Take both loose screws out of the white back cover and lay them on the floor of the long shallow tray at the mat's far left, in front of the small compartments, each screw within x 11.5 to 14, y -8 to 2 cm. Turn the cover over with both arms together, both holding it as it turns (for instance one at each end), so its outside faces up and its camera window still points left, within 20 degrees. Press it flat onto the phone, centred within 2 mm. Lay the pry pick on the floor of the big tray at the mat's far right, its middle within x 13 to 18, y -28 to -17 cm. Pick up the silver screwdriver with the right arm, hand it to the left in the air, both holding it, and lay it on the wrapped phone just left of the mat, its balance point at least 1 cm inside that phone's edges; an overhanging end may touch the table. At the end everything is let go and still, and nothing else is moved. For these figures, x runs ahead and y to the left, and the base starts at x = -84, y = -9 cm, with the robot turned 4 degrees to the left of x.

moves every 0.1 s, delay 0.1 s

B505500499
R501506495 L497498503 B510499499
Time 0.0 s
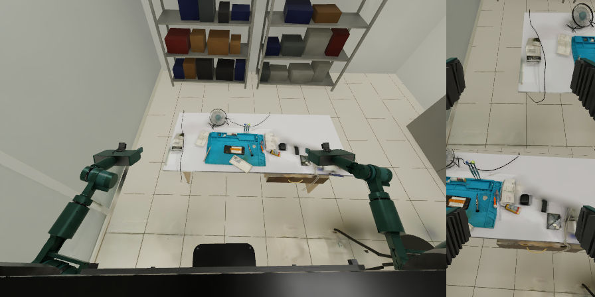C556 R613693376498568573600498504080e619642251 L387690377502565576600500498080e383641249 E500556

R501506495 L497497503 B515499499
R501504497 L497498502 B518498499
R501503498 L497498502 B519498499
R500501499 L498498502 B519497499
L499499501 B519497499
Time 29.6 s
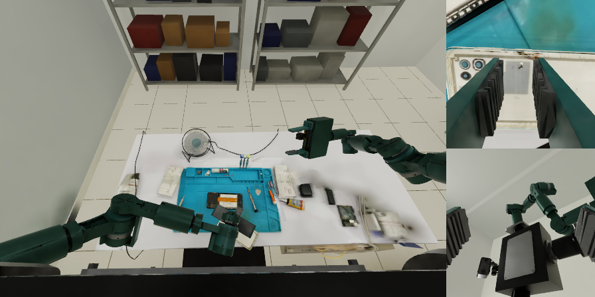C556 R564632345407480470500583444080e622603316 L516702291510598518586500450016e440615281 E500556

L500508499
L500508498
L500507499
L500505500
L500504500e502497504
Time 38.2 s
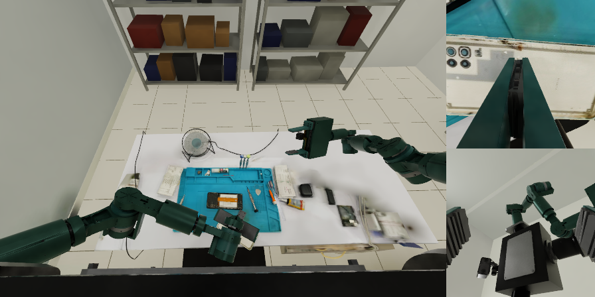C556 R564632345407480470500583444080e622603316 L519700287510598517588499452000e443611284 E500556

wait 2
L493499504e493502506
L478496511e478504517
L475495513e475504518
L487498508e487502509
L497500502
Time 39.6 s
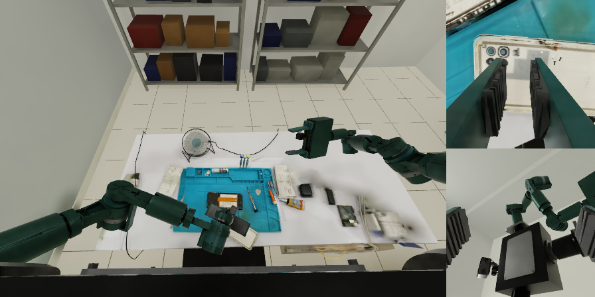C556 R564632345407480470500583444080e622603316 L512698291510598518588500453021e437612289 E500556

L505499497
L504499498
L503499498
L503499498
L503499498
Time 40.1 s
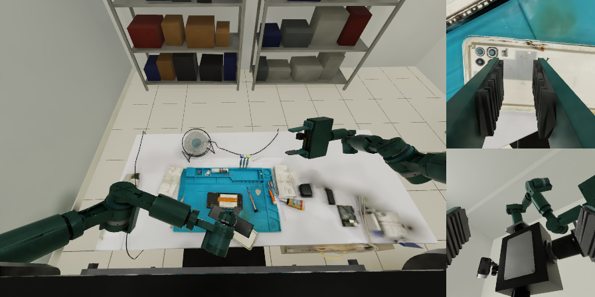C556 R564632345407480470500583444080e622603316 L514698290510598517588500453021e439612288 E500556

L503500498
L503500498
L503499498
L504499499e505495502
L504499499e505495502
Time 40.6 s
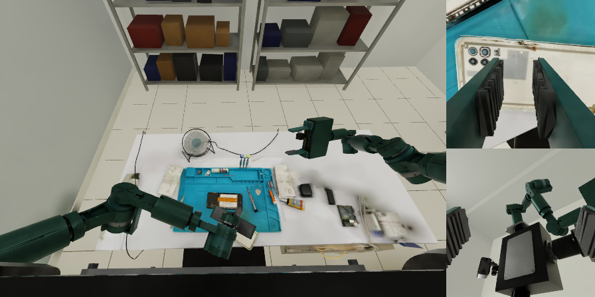C556 R564632345407480470500583444080e622603316 L516697289509598517588500453021e441611287 E500556

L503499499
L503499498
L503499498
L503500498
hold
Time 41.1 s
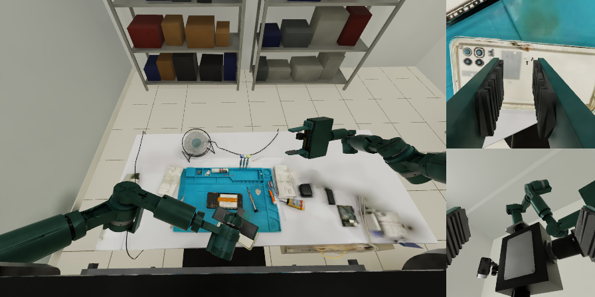C556 R564632345407480470500583444080e622603316 L517696288510598518588500453021e443610287 E500556

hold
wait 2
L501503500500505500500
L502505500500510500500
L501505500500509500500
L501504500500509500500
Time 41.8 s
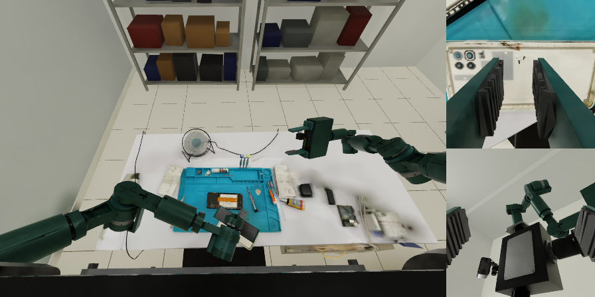C556 R564632345407480470500583444080e622603316 L519697287512598516583499445021e443609287 E500556

L501505500501509500500
L501505500501508499500
L501504500500506499500
L501503500500506500500
L501503500500507500500
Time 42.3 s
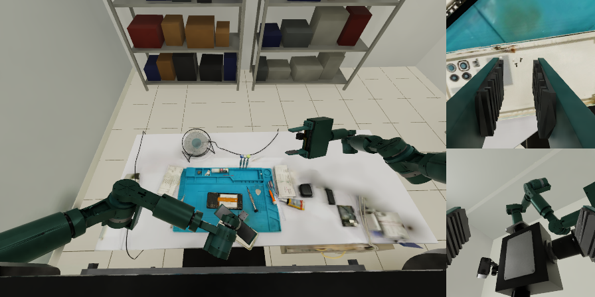C556 R564632345407480470500583444080e622603316 L519699287515598515575499433021e442609289 E500556

L501504500500508500500
L500505500500508500500
L501504500500507500500
L501504500501507500500
L501504500501508500500
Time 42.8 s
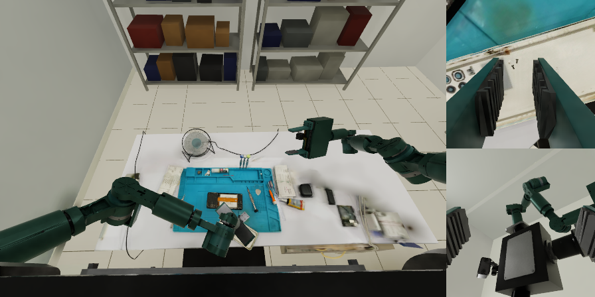C556 R564632345407480470500583444080e622603316 L520701287517598513564499423021e441609290 E500556

L501504500500508500500
L501503500500504500500
hold
hold
hold
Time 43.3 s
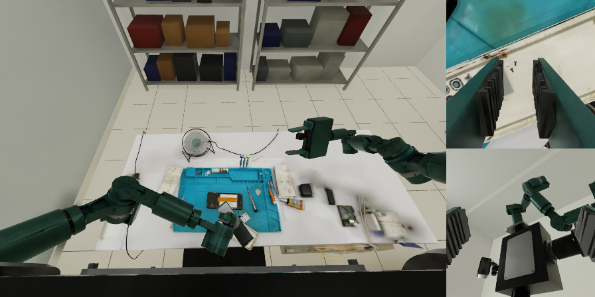C556 R564632345407480470500583444080e622603316 L520702287518598512558500418021e441609290 E500556

hold
L499502501500500500495
L499504501500500500495
L499504501
L499503501
L499504501
L499504501
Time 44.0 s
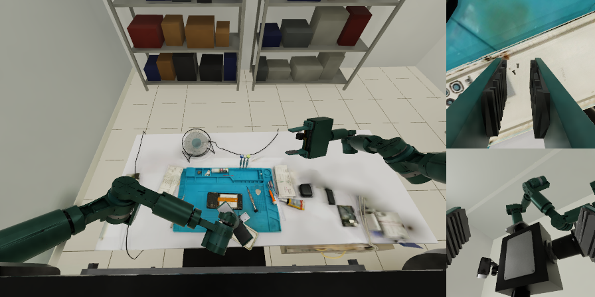C556 R564632345407480470500583444080e622603316 L520703288518598512558500418017e441609290 E500556

L499504501
L499504501
L499504501
L500503500
L500503500
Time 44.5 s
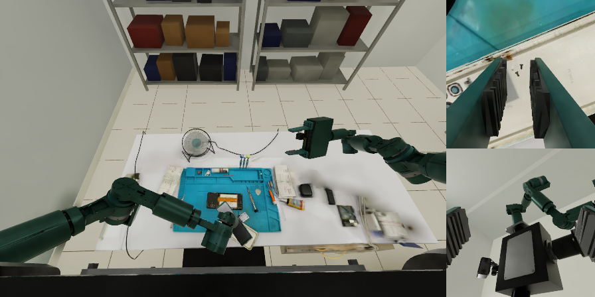C556 R564632345407480470500583444080e622603316 L520705288518598512558500418017e441609290 E500556

L500503500
L500503500
L500504500
L500503500
hold
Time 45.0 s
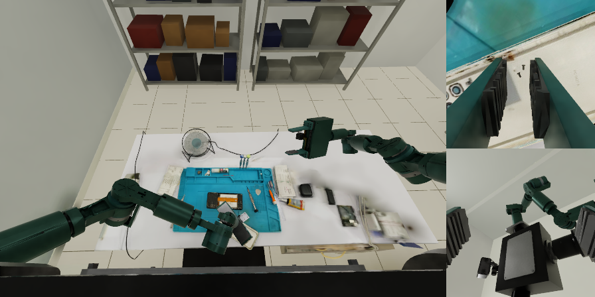C556 R564632345407480470500583444080e622603316 L520706289518597513558500418017e441610289 E500556

hold
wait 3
L500501499500500500483
L500501499500500500483
L498502501500500500491
hold
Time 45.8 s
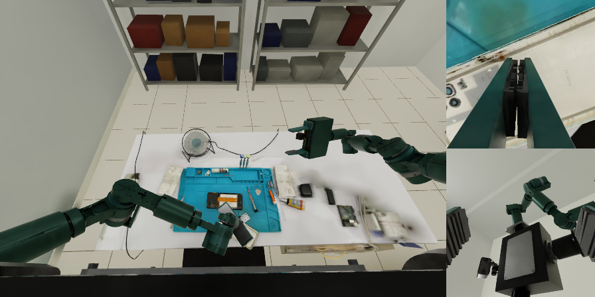C556 R564632345407480470500583444080e622603316 L521706288519597512557499418002e441610289 E500556

hold
hold
L499497501
L499492501
L499489501
L500487500
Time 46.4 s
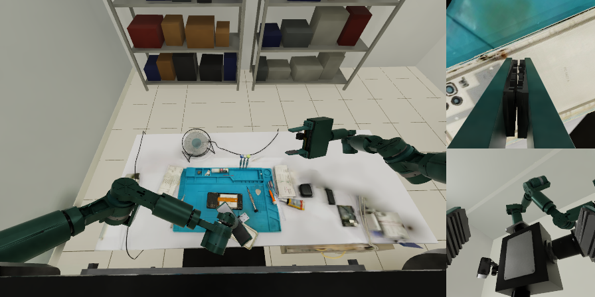C556 R564632345407480470500583444080e622603316 L520705287519598512557499418002e440609290 E500556

L500487501
L500492501
hold
hold
hold
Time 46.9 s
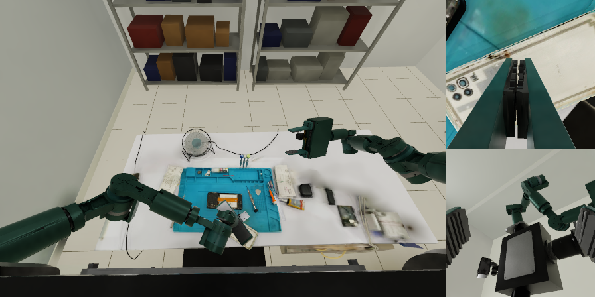C556 R564632345407480470500583444080e622603316 L520700288519597512557499418002e438608293 E500556

hold
L491503516499498500498e491502506
L468506556499493501498e470504519
L439507598499487502498e447503531
L419503618499484502498e433500534
L417497608500485500498e436497527
L440495572501489499498e455497516
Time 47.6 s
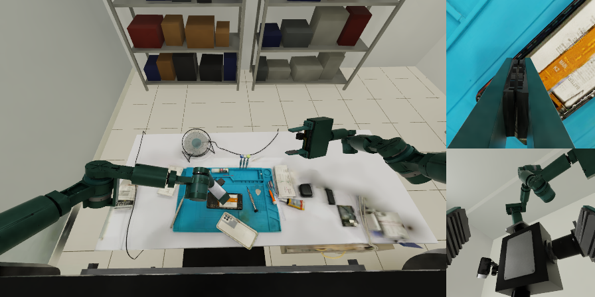C556 R564632345407480470500583444080e622603316 L493702328514598513571499430002e419609303 E500556

L474498529501495500498e482498506
L497500504
hold
hold
hold
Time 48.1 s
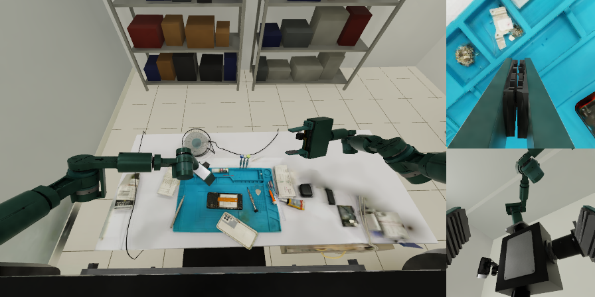C556 R564632345407480470500583444080e622603316 L481701342513598516576500435002e408608307 E500556

L501502499
L501504500
L501504500
L500503500
L500504500
L500505500
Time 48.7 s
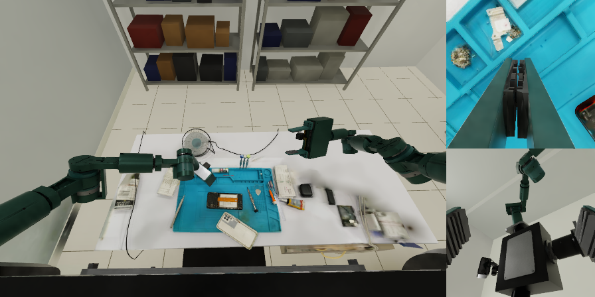C556 R564632345407480470500583444080e622603316 L481703342513598516576500435002e409608307 E500556

L501504499
L501504500
L501504500
L501504500
L500505500
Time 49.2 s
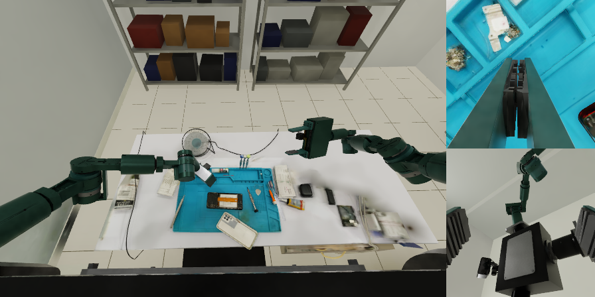C556 R564632345407480470500583444080e622603316 L482704342513598516576500435002e410609306 E500556

L500504500
L500502500
hold
hold
hold
L500501500500500500514
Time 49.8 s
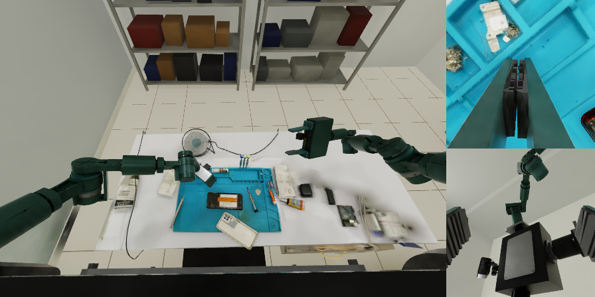C556 R564632345407480470500583444080e622603316 L482705342513598516576500435002e410609306 E500556

L500501500500500500507
hold
hold
hold
hold
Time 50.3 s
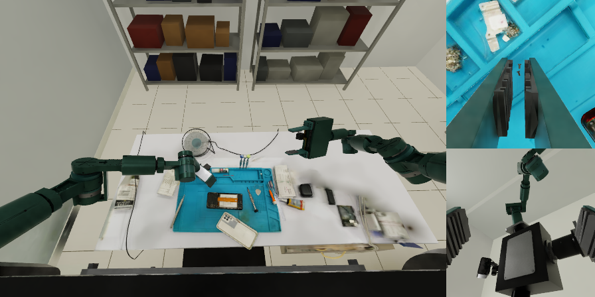C556 R564632345407480470500583444080e622603316 L482705342513598516576500435009e410609306 E500556

hold
L501496500
L500492500
L500489500500500500519
L500487500500500500519
L500486501500500500511
L499487501
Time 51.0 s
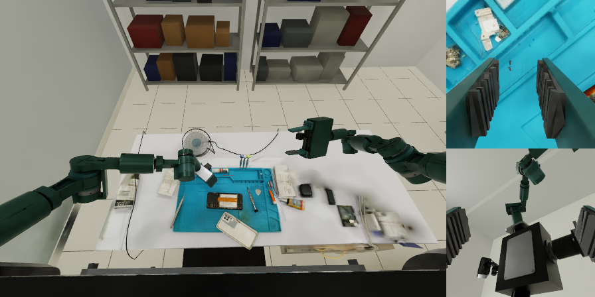C556 R564632345407480470500583444080e622603316 L483701340514598515576499435027e409608307 E500556

L499486501
L500486500
L500486500
L500493501
L500498501
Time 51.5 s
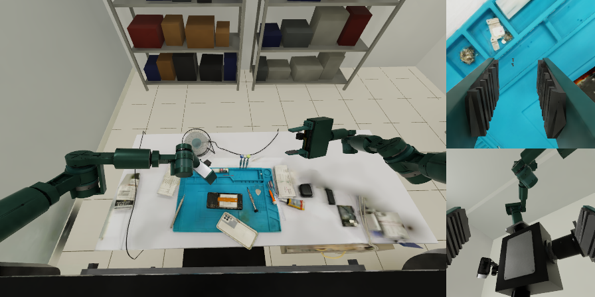C556 R564632345407480470500583444080e622603316 L483694340514598515575499434028e407606309 E500556

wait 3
L501501501e500500500
L504502503501502498500e500500500
L508503505503504497500e498500500
L512504507504505496500e498500500
L516505507505507494500e498501500
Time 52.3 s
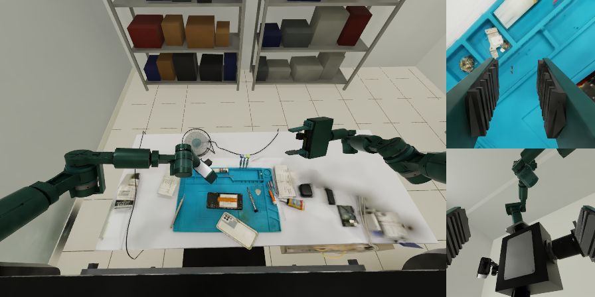C556 R564632345407480470500583444080e622603316 L486694342519597517572499431028e407605310 E500556

L519505508507509492500e496501500
L521505508508511491500e496500501
L524505505508513491500e497500501
L525503502507514491500e498501500
L525502498508515490500e496501500
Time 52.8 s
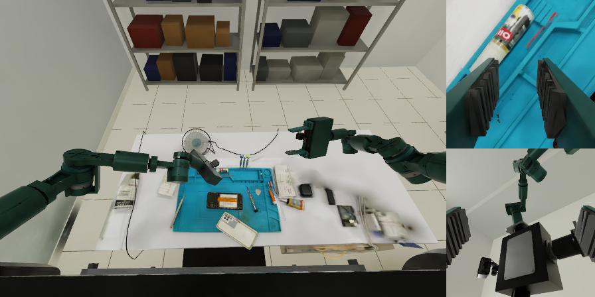C556 R564632345407480470500583444080e622603316 L497696345537590524558498418028e405605310 E500556

L526502493508517489500e495501500
L524502487507519489500e495501500
L523501481507520488500e495501500
L520500475506520489500e495501500
L516500467505521489500e495501500
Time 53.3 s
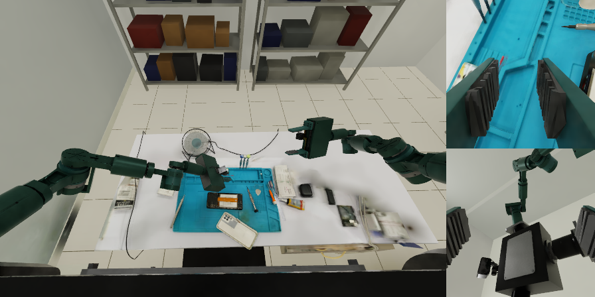C556 R564632345407480470500583444080e622603316 L511696339562576519527502404028e403605310 E500556

L512500462504522489500e495501500
L506500458503522489500e495501500
L501498455502521489500e494502499
L496498453501521490500e494502499
L492498452500520491500e496501500
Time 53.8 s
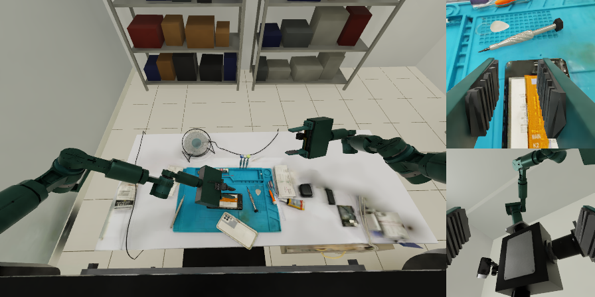C556 R564632345407480470500583444080e622603316 L515695317580560494488506401028e400606310 E500556

L487498453499519492500e496501500
L484497455498517492500e496502499
L483496459498516493500e496502499
L483496464497514494500e497501500
L483496470497511495500e498501500
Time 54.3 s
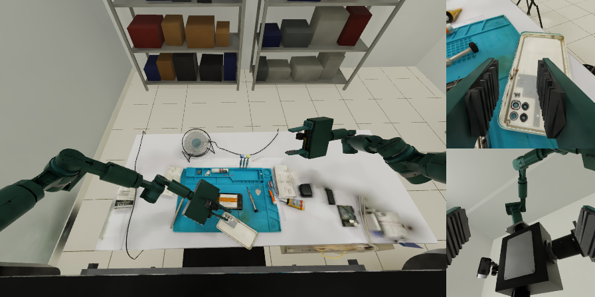C556 R564632345407480470500583444080e622603316 L508692293581547466457508410028e398606310 E500556

L485496477498508496500e497501500
L489498484498506497500e498501500
L494499491499504498500e500501499
L498500497e500501500
hold
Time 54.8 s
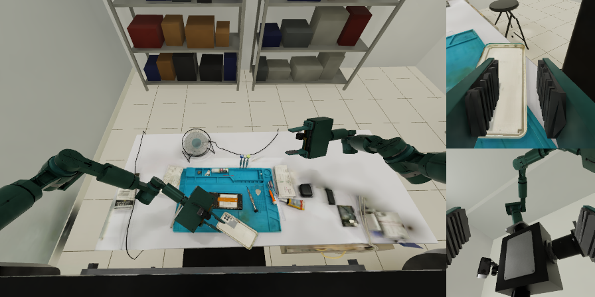C556 R564632345407480470500583444080e622603316 L502691284579541455447508415028e397607310 E500556

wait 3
L500507499
L501512498
L501514498
L501512497
L501508498
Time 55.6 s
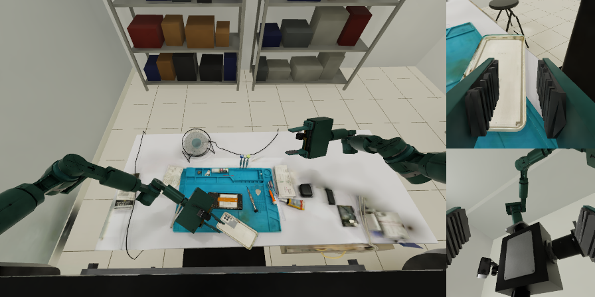C556 R564632345407480470500583444080e622603316 L502696284579541455448508415028e399609307 E500556

L501508499
L500509500
L500507498
L501507499
L501508499
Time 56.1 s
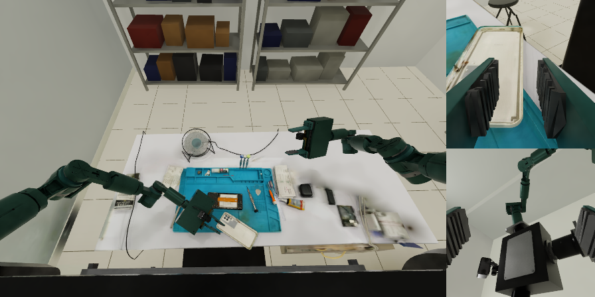C556 R564632345407480470500583444080e622603316 L502700283579541455448508415028e401613304 E500556

L500505499
L500505499
L500505500
L500504500
L500503500
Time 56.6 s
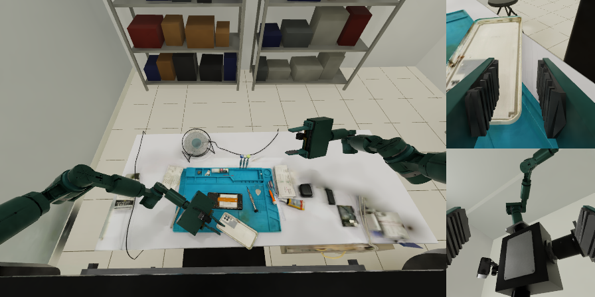C556 R564632345407480470500583444080e622603316 L502702283579541455447508415028e403614302 E500556

hold
L500501500500500501495
L500500500500500501495
L500501500500500500492
L500501500500500500492
